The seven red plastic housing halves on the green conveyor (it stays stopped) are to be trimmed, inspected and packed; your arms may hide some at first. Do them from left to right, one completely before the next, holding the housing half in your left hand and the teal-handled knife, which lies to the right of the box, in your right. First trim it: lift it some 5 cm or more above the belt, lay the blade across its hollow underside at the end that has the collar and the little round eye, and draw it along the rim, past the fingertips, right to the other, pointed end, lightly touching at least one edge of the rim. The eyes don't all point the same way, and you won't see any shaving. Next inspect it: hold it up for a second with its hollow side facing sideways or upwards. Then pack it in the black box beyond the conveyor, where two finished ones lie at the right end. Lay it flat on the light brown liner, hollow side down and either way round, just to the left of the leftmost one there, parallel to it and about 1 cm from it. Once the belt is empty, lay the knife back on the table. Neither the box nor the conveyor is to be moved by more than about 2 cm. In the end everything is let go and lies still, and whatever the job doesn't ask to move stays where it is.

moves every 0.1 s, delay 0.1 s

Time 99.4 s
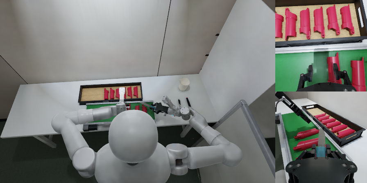C557 R526776395416535541456500410023e619727302 L473786402499581558600497507048e397723346

L512507490e511490507
L511507490
L509506491501501500500
L507505493
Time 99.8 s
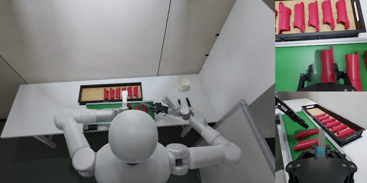C557 R526776395416535541456500410023e619727302 L477788399499580559600497507048e400720348

L506506493e508489505
L506505495e508485505
L506501497
L506503496
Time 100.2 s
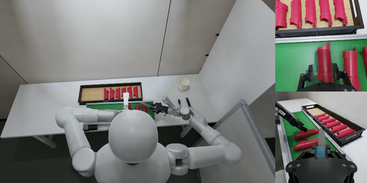C557 R526776395416535541456500410023e619727302 L479790396499581559600497507048e403718350

L504503496
L502502497e504493502
L501501499e503492502
L501498500
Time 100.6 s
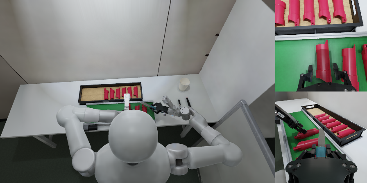C557 R526776395416535541456500410023e619727302 L480791396499581559600497507048e404718351

L501499499
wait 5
L501504505
L501508510
L499513512
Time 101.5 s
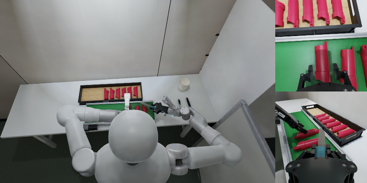C557 R526776395416535541456500410023e619727302 L480792397499580559600496506048e405717351

L499516511501500500500
L499514507
L499511502e503499501
L499506501500500500460e502497501
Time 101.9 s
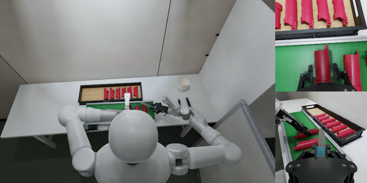C557 R526776395416535541456500410023e619727302 L480797400500580560600496506048e406719351

L499501501500500501460
L499500501500500500462
L500500501500500500462
L499500501500500500462
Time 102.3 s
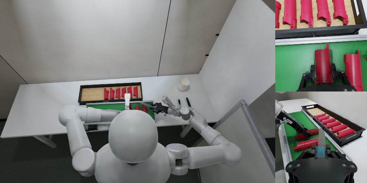C557 R526776395416535541456500410023e619727302 L480798400500580560600496506039e406718352

L498491501
L498483501
R492502500 L495472504500505500490
R484504500 L491467506500509500490
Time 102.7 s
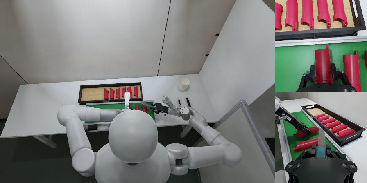C557 R526776396416535541456500410023e619727303 L480792400501581559600497502039e403715350

R486503498 L492476507501505499490
R480504498 L489483507501507499490
R470507498 L484485507500513500490
R469505496501499500490 L481485510501510500490
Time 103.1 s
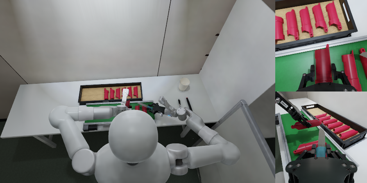C557 R517779395416536541456500410023e617731305 L475783403510581558599496487039e395710345

R470505497 L481489510501509500490
R467505498 L480492509500511500490e474504479
R462505496 L476493511500510500490e474506478
R463504497 L481495509500509499490
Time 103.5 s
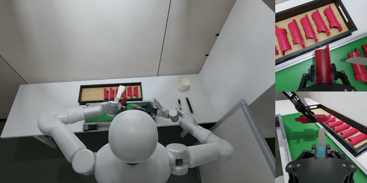C557 R504781394416535542456501410023e614738311 L468780406520580556596497471039e385708337

R463503496 L485495507500509500490
R463503497501499500490 L486494507500509500490
R462502497 L490494505500506500490
R462501497e480524514 L493495503500503500490
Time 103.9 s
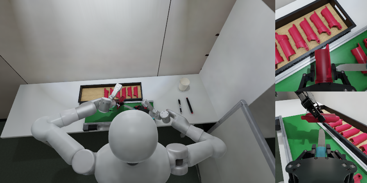C557 R489782392416535541456501410023e608746316 L463778408527580553591496459039e380708331

R464500497501500500490e480523512 L497495502500504500490
R478499497 L497496502
R482498497 L498498502
R480499498
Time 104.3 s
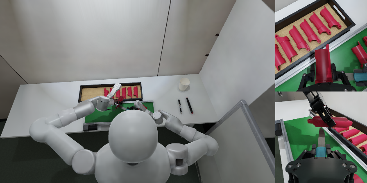C557 R479782391416535542456502410023e601753321 L462776408529580552590496456039e379708330

R479497498501499500490
R484498499
R488499500
R492499500
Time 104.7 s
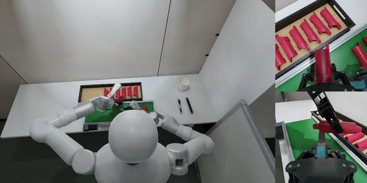C557 R472781390416535542457503410023e597756323 L462776408529580552590496456039e379708330

R494498500
R494497501
R494495500501500499490
R494495500
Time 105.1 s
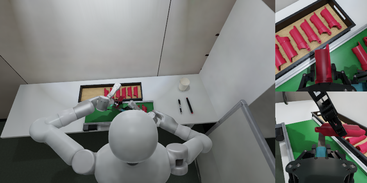C557 R470780390416535542456503410023e595757325 L462776409529580552590496456039e379708330

R494494499
R495496499
R497498500
hold
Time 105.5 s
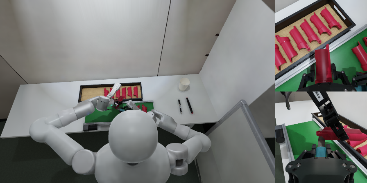C557 R468778390416535542457504410023e594757326 L462776409529580552590496456039e379708330

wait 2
R500498501
R500496501500502500490
R500495501
R499496499
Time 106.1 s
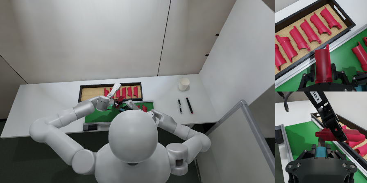C557 R468777390417535543455504411023e594757326 L462776409529580552590496456039e379708330

R500497500
R500496500
R500496500
R500495500
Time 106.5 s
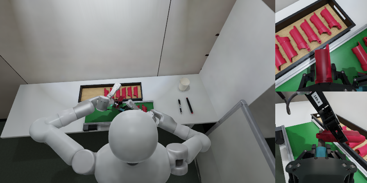C557 R468777390417535543455504411023e594757326 L462776409529580552590496456039e379708330

R500494500
R500500500
R500500500500500500490
hold
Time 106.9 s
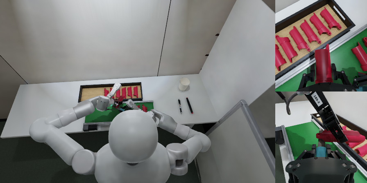C557 R468777390417536543455504411023e594757326 L462776409529580552590496456039e379708330

hold
R502498503
R503497506
R507498512
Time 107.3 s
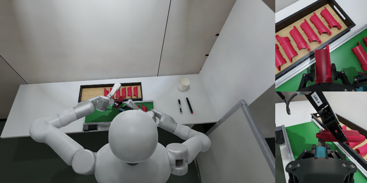C557 R468777390417536543455503411023e594756326 L462776409529580552590496456039e379708330

R510498518
R512498522
R512498523
R513498524
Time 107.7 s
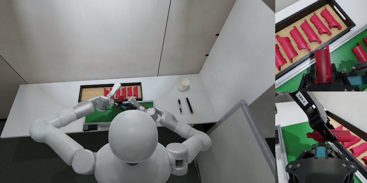C557 R472777398417536543456503410023e595755328 L462776409529580552590496456039e379708330

R513497523502501499490
R513497523504501498490
R512496521505500498490
R509497515503500499490
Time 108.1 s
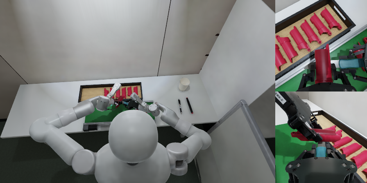C557 R476776406418536544456507411023e595753329 L462776409529580553590496456039e379708330

R507497513503501499490
R507496512503501499490
R506496511503500499490
R506496511
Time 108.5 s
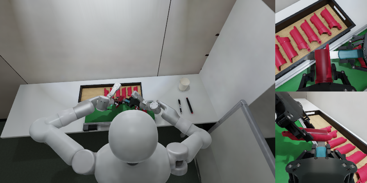C557 R478776410418536545456510411023e595752331 L462776409529580552590496456039e379708330

R505496510
R504497509
R503497506
R503497506
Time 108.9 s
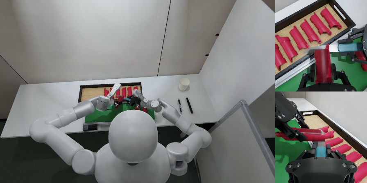C557 R480775413418536545456511411023e595751331 L462776409529580552590496456039e379708330

R504497507
R503497505
R501497502
R500499501
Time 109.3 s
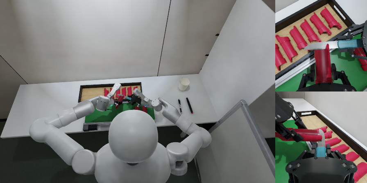C557 R480775414418536545456511411023e595750331 L462776409529580552590496456039e378708329

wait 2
R508501502 L500495501499500496490
R516504504 L499490501497499493490
R528505500 L495489503495498489490
R534504493 L494489505495498485490
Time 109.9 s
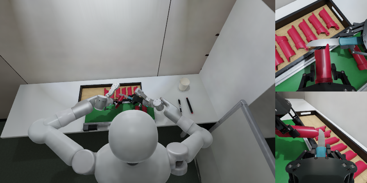C557 R486775415418535545456512411023e598749329 L463774408537579549589485457039e377708327

R524502493 L493493505497498490490
R522500491 L492495504496498490490
R528497488499500501490 L492492504493498485490
R522499493 L490495505495498490490
